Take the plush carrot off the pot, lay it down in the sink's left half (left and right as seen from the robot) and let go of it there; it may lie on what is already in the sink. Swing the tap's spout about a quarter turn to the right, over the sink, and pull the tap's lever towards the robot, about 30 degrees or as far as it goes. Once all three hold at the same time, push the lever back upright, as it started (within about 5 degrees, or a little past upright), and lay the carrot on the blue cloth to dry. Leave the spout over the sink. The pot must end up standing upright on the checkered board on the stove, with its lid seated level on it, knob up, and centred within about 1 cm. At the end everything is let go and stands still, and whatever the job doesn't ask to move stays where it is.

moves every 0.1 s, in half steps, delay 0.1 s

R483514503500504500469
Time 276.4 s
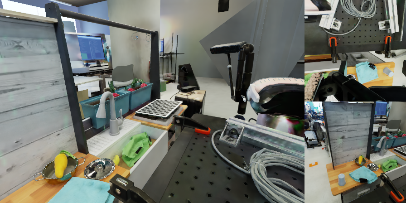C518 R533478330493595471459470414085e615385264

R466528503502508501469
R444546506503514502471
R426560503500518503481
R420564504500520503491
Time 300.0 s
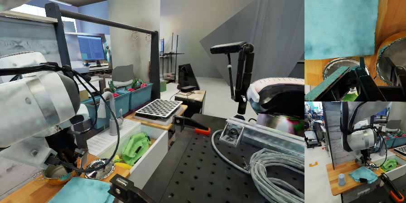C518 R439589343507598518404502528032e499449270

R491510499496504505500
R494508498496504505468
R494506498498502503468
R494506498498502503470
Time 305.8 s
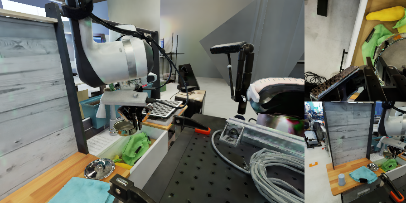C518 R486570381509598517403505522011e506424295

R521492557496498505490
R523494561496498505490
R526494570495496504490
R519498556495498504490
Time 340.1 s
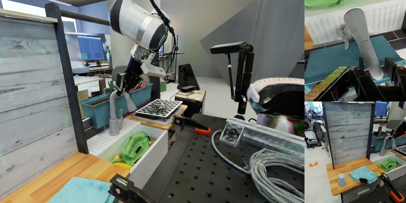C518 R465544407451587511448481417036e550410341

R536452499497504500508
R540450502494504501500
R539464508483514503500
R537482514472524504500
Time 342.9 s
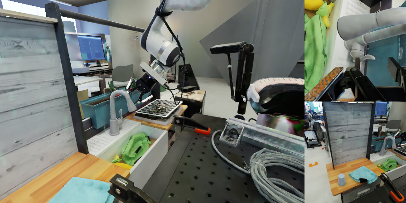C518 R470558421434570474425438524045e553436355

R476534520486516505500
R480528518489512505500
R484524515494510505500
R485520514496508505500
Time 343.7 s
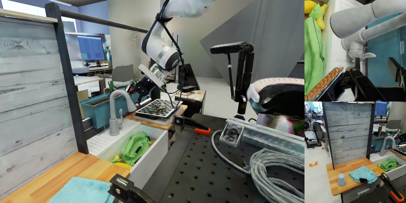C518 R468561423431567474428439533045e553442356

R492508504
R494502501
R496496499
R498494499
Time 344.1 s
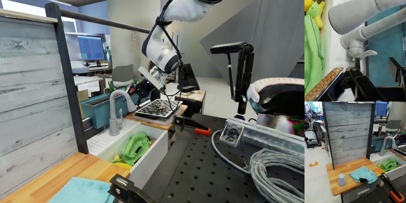C518 R467563424430567474429439534045e552444356

R500496497
R502498497
R502498497
R504498498
R504498498
R504498498
R504498498
R492506494
R481516492
R471524489
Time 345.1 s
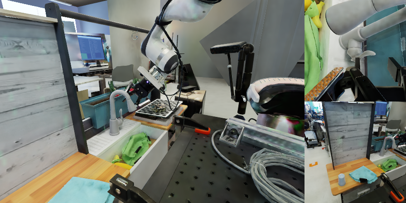C518 R466562424430567474429438534045e552445356

R463534486
R463540490
R464542499
R469540505504502498491
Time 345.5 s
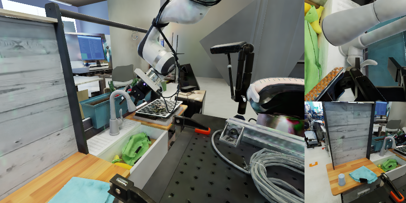C518 R462565420430566472428439534045e550446356

R474536508504504498491
R482528512503504500493
R485524514
R489518515504504501490
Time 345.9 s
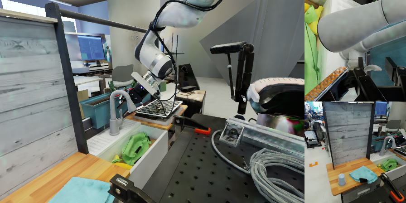C518 R460568419431566472428439534036e548449355

R491516516504504501490
R492514514504502501492
R492512514
R492512514
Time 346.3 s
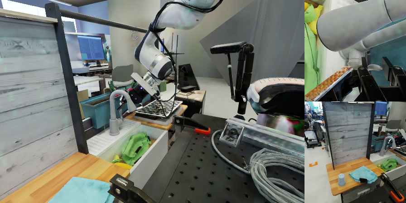C518 R459569419430566472428439534026e548450355

R492512511
R493512510
R495510506
R496506505
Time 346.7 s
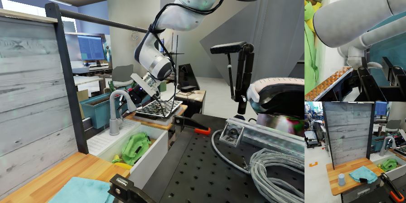C518 R459570420430566473429439534026e548452355

hold
R510502497
R520504490
R520504490
R527508487
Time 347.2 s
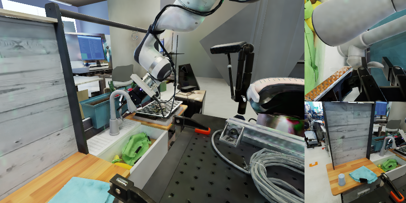C518 R458570421430566474429439534026e548453355

R532512483
R538514481
R537514480
R535510479
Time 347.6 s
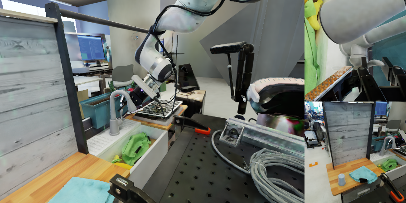C518 R460572420430567474429438534026e548453356

R531504478
R528502478
R528502478
R524498480
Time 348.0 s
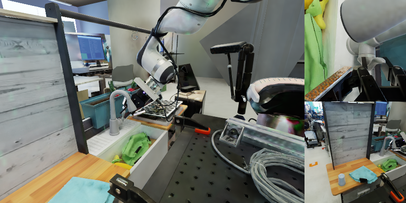C518 R463574419430567475429438534026e549452356

R520494482
R517490483
R515490483
R513488485
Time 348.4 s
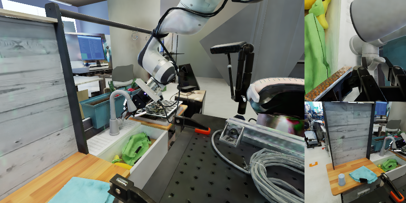C518 R464575419430567475429438534026e550452356

R511490485
R508492486
R503496490
R500500493
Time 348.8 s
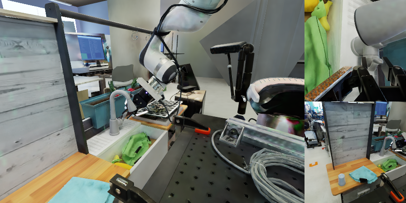C518 R465574418430567474429438534026e551450356

R500502497
R497504500
R498504503
R498504503
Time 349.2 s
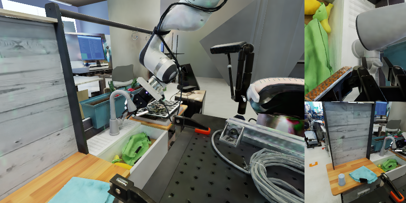C518 R466573417430567474429439534026e551449356

R498504503
R498504503
R498504503
R498504503
R498504503
R498504503
R487496508
R477488515
R470486518
R467486518
R471492516
R475496514
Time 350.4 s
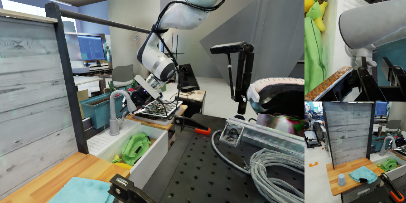C518 R462571419430566475429437533026e550449356

R478500514
R483502510
R484504508
R484504508495500496500
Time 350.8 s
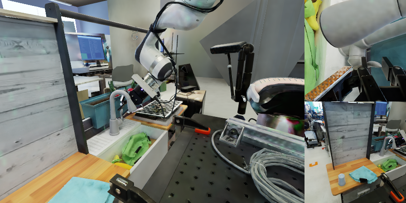C518 R459570420429566476430437533026e549450355

R488504506495500496500
R492504504495498496500
R494504501495498496500
R494504501496498495508
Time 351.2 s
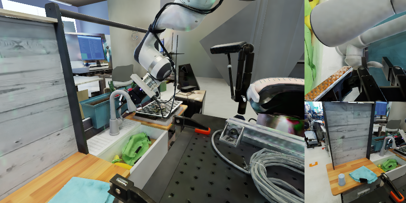C518 R458570421429566476430437534026e548451355

R494504501496498495508
R496504502496498495507
R500506500496496495500
R504506498
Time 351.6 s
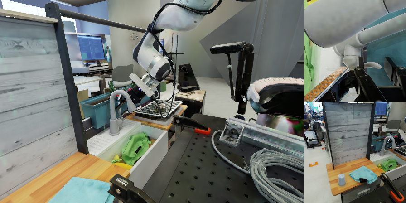C518 R457570421429567476430438534035e547452355

R506504499
R506502499
hold
hold
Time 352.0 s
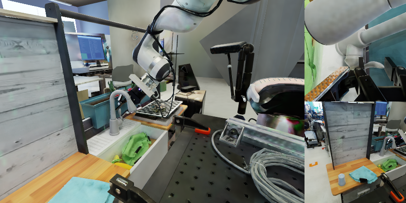C518 R457571421431567474428439534035e547453355

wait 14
R518480506
R535462513
R559440513499500502510
R579426513500500500510
R587432496508484499508
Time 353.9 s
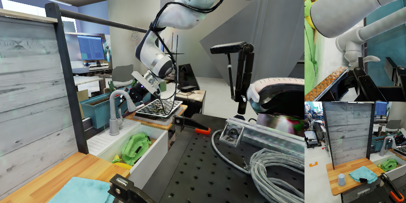C518 R461566424430567474429439535041e549450356

R587444479517468497500
R581460460524456495500
R576470449526452492500
R572476441527450493500
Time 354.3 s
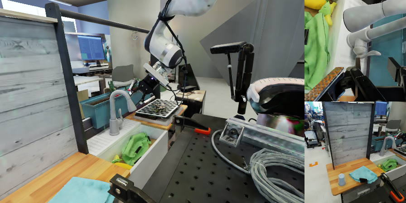C518 R474559423435570470424438520044e554439356

R571478440527450493500
R565480438529448494500
R560482435529448494500
R548484431529448494500
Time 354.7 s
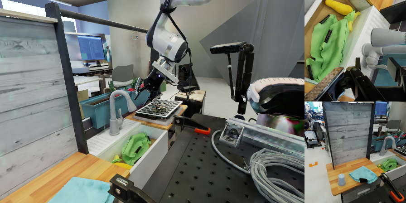C518 R484556415446576464420440493044e555430354

R539488429532448493500
R524496426533448492500
R515500425535448493500
R503506421535448493500
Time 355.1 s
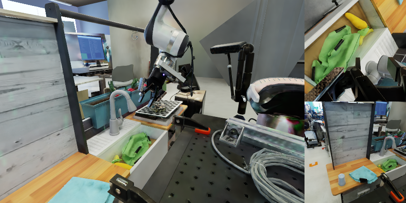C518 R490555404457582461424444466044e554421349

R496510420535448493500
R490516426536448494500
R485520432536448494500
R479526440535448496500
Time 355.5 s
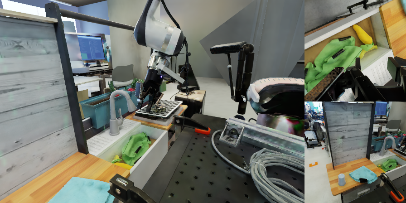C518 R489558392470588463434453441044e550415344

R474530447535448496500
R469538458534448497500
R464544464534448497500
R457554474534446497500
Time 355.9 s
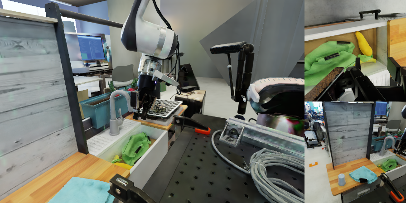C518 R486563382482594470451465420044e543413339

R452564480532446496500
R449572488532446496500
R449578492532448496500
R450580498528456498500
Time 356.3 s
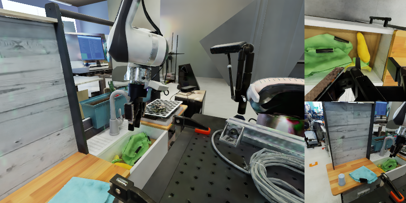C518 R481571375492597479472478406044e536416336

R452576505524464500500
R456562513519474501500
R462556519513484502500
R466548523509490504500
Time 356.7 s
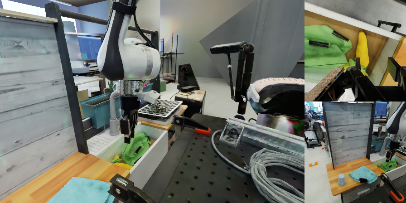C518 R478580372497599487487487402044e528422333

R468544524508492506500
R469540522508494506500
R469538519506494505500
R468536517506494505500
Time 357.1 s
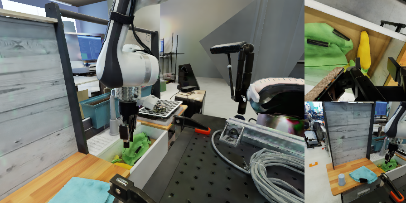C518 R477584372497599488489488401044e526425334

R467534515506496505500
R467534515506496505500
R468530517506496505500
R471524516506496505500
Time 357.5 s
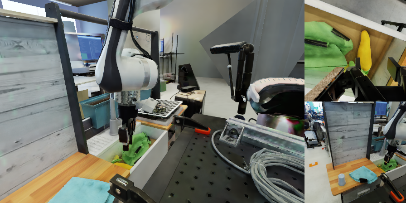C518 R476587372497599488490488401044e525428334

R473520517506496505500
R474516518506496505500
R474514518506496505500
R475514517506496505500
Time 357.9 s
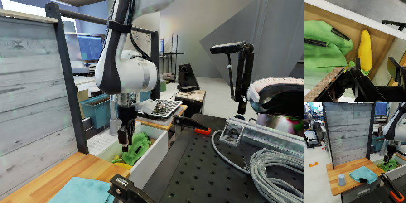C518 R475588372497599488490488401044e525430335

R479514512506496505500
R487512508
R494508505
R499502504
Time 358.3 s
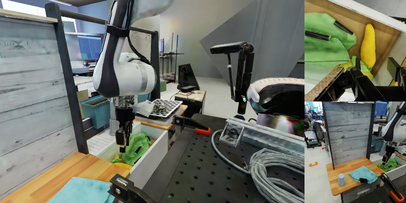C518 R472590373495599491492490401044e524432335

R500496503
R502494501
R501494498
R502496497
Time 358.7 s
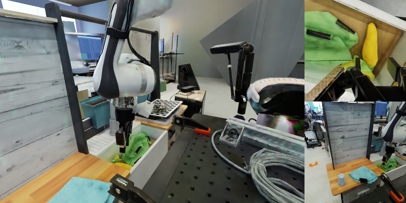C518 R472590374495600491492491401044e524433335

R502496497
R502496497
R502496497
R502496497
R502496497
R502514494497500500500
R503532490494500501500
R502558487493498503500
R499580484492498504500
R491592489494498505500
R483596493495500506500
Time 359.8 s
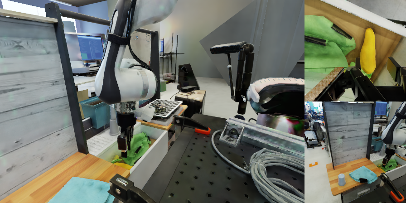C518 R474596372496599489493489401044e523436336

R480590498498502506500
R477582498498502506500
R477566501499502504494
R479554502499502504494
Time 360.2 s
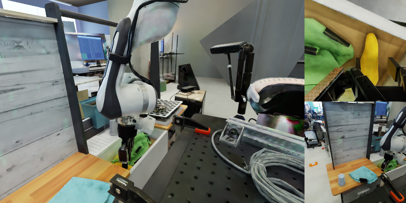C518 R474607370496599488494488401044e522445337

R480540503499502504495
R482532504
R483524503
R484518501
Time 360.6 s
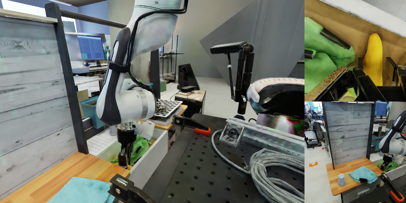C518 R473611370495599488493487401038e522450338

R487514501
R487514501
R490512500500500503462
R494510501500500503462
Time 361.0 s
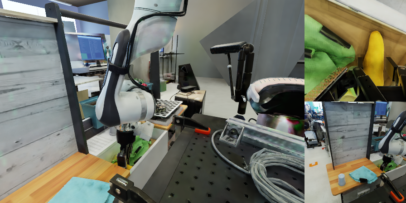C518 R472612370495599488494487401037e522451338

R497506500500500503464
R500502500499500502474
R502500501500500500477
R502498501500500500477
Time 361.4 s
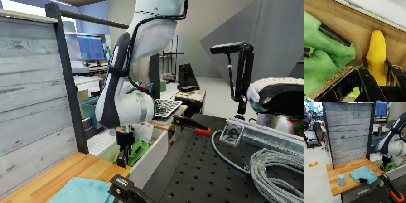C518 R471613371493599488493487401024e522453338

R501498498500500500477
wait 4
R502478501
R505458504
R507422507
R511392508
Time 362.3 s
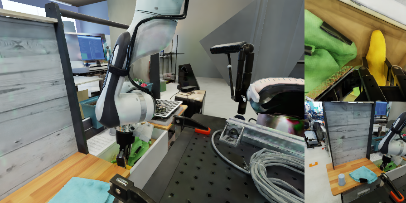C518 R471612371493599488493488401024e523451338

R514366501
R517352490
R520352475496498495490
R523358462495498494490
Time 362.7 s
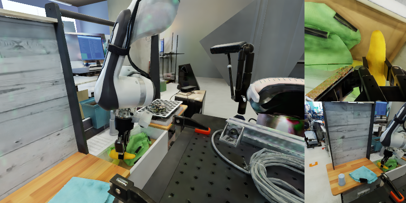C518 R469597375491599490493490401024e524440338

R524396460495500494490
R526432464495502494490
R526462472495502494490
R524480478495504494490
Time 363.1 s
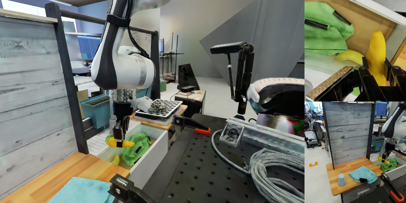C518 R469584373491599490495489401024e526428335

R517486483495504494490
R514486488496504495490
R511484491498504496490
R508484496
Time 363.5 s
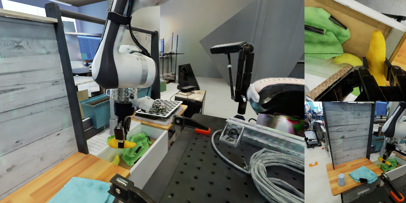C518 R471584370492599488494488401024e527426335

R504490498
R503496500
hold
R502504501
